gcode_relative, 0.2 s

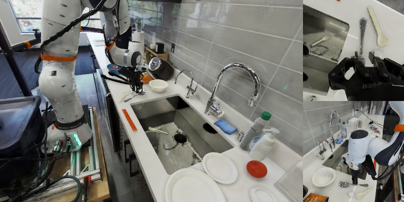R 389 292 226, 0 0 -100, -40 92 0, 41. Camera 132 -616 787, 32 76 -57, 93 -36 5

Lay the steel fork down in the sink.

G91 G1 X-1.1 Y1.8 Z-14.0 A0.0 B0.0 C0.0 S40.6
